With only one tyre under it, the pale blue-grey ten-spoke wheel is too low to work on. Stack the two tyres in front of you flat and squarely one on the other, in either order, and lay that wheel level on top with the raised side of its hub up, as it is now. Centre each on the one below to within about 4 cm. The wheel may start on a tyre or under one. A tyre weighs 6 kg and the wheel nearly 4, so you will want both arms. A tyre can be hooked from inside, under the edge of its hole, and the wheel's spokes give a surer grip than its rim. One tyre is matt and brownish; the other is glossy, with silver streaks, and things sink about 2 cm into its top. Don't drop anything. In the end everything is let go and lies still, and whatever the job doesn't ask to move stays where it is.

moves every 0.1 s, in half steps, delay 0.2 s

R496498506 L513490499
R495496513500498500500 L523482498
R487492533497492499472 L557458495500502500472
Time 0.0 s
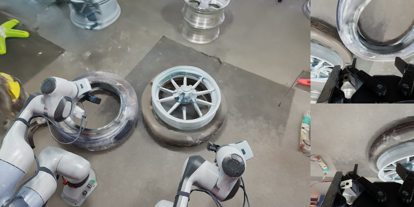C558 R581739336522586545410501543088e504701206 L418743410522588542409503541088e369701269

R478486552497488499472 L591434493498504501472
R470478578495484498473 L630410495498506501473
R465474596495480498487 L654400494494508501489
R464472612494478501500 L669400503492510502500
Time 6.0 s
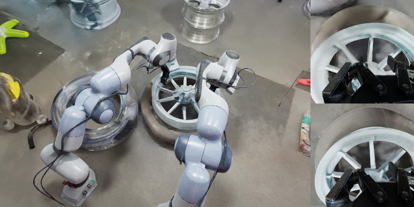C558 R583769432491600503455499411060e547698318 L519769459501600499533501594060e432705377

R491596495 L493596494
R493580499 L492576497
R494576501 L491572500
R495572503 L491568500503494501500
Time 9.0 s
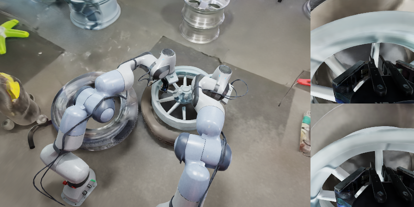C558 R582793433491600505456500410018e547700320 L520794458500600499534500594017e432707379

R494448492 L492442497
R496448491 L495442498
R497450495 L496444502
R502452499 L501448506505496496490
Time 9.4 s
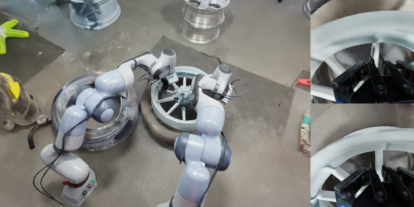C558 R581792431491600503457499410017e547699319 L519793457499600498533503594017e432707378

R504456505504504500490 L502458510505498496490
R506466504504504498490 L504472509504498494490
R505480502 L505486506
R505492502 L504498505
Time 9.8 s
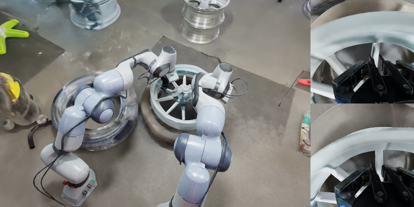C558 R580787431490599504457499410017e546698318 L518787457498600500532501595017e432705377

R505500502 L504506505
R505504502 L504510505
R505504502 L504508505
R506504504 L504508505
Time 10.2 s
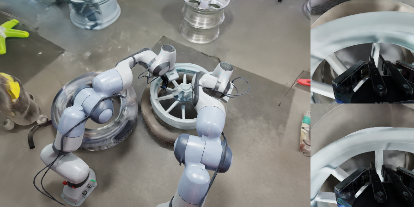C558 R580786431490599504456500410017e546697317 L518785457499600500532500595017e431704376

R506504504 L504506503
R506504504 L502504504
R504504505 L501504502
R504502503
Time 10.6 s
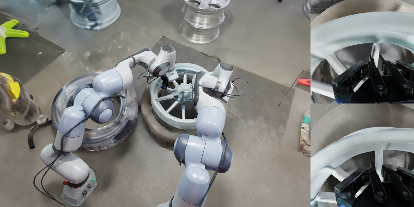C558 R581786431491599504455500410017e546697317 L519786458501600500531500595017e431704376

R503502505
R503502505
R503500505
R503500505
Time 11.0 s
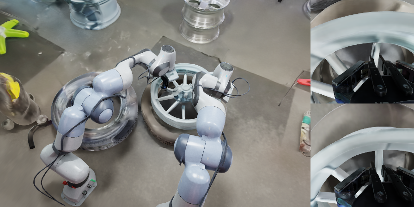C558 R581786431491599504455500411017e546697317 L519787458501600500531500595017e431704376

R503500505
R504492503 L498490501
R504484503 L500482500
R515472484 L511470486
R525462468500502500490 L523460469499504503490
R547460430500504500490 L546458437
R564462395 L563458404497506504490
R575472363501504502490 L579468375497506504490
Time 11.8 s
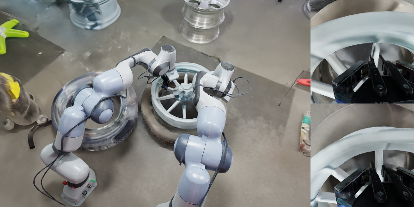C558 R583783430491600505454500411017e547696315 L522784457502600501532498595017e433704375

R578482340501504502490 L581476356496508506490
R572490332501504502490 L577484349496508506490
R563496332503504501490 L569488349497508508490
R553498334503504501490 L559490351499506507490
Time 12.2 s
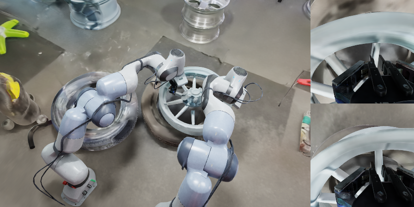C558 R598780413491600504451499413018e548689307 L537781441504600500535498594017e437704371

R548496338 L553488354499506507490
R545494340506502499490 L550488356501506506490
R544494343506502499490 L549486358503506505490
R543492341508502498490 L548486356503504505490
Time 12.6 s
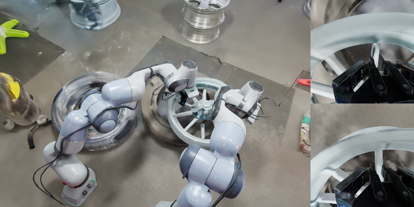C558 R609781390490600502448497415018e548682294 L549782420503600498539500592017e441703365

R541492342508502498490 L546486357505504506490
R540492340508502498490 L546488357505504506490
R538492341507502497490 L544488358505504506490
R535490343507502497490 L541488360505504506490
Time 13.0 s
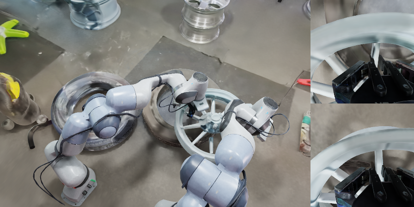C558 R618781367490599503445497416018e546678283 L559782399502600498541501591017e445702359

R534490345507502497490 L540488362504504505490
R532492346507502497490 L538490363504504505490
R532492346507502497490 L539490365504504505490
R532492346507502497490 L540492364505504506490
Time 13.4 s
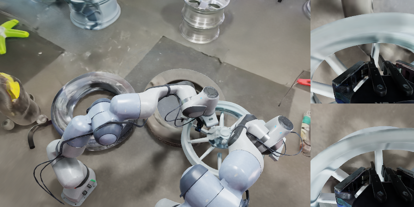C558 R625781344490599503443496418018e544675272 L567781377502600497544501590017e449702352

R534490345506502495490 L543492365507504506490
R535492347506502495490 L541494366505504506490
R532494351506502495490 L540498369505504506490
R526512366506500495490 L534516383505504506490
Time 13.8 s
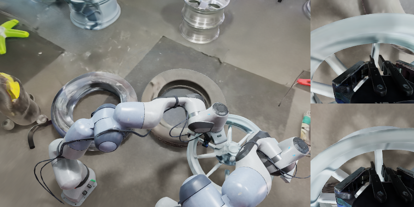C558 R632781321489599504441496420018e541674263 L574781355503600498546501589017e453704346

R521530384506500495490 L528534399505502506490
R513566419506498493490 L516570431505500506490
R509594447506496493490 L510600456505498506490
R503622479504494494490 L504630485505498506490
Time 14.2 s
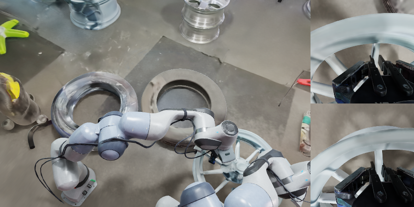C558 R636785300489599505438497422018e541674259 L580785337503600498549501587017e458708340

R501644497503492496490 L500648500504498505490
R500648509504492498490 L494648507506498504490
R498644514504492500490 L491638509506496504490
R498614514504492500490 L489606505506496504490
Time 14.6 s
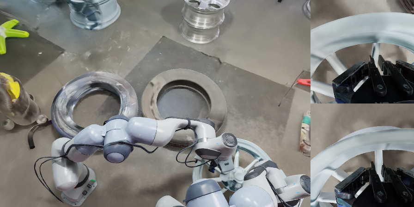C558 R637804296492600505437498422017e546675264 L581805334501600497549502587017e463715340

R499584512505492497490 L490578502506496504490
R500552509505494497490 L492544502508498503490
R500528509507494497490 L492520502508498503490
R501514506509494496490 L494508501510498502490
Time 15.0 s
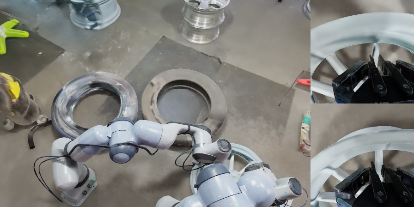C558 R637820297490599503438496421017e555678274 L581822335501600496549503587017e465720341

R501512506509496496490 L494504501510498502490
R500512504509496496490 L493506499510498502490
R499516503507496497490 L492510497508498503490
R498516501505496497490 L491510495505498502490
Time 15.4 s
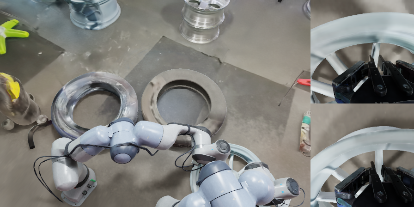C558 R637822297491600504439497421017e557679277 L581824335501600497549502587017e466722341

R498514501505496497490 L491510495505498502490
R498510501505496497531 L491506495505498502530
R498506501506496499531 L491502495506498504530
R496504502508496498531 L489498496506498504530
